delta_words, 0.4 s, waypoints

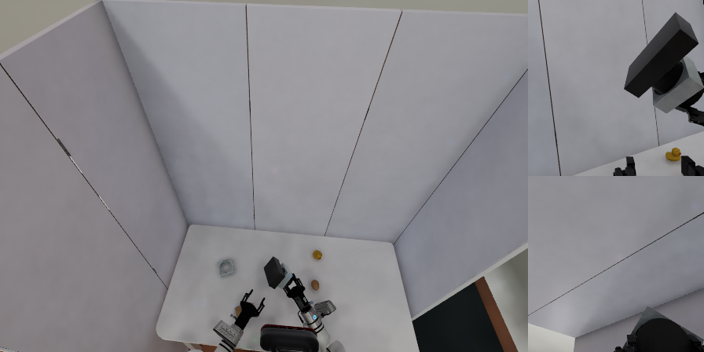R 106 1102 419, -53 -43 74, -62 79 2, 56. L -24 1169 372, 52 3 86, 85 10 -52, 53. Camera 1353, 0 74 67, 100 -1 0

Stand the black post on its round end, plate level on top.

R right 1 down 48 away 8 tipnear 6 cw 7 tipright 14 close 41 L right 0 tipaway 0 close 1
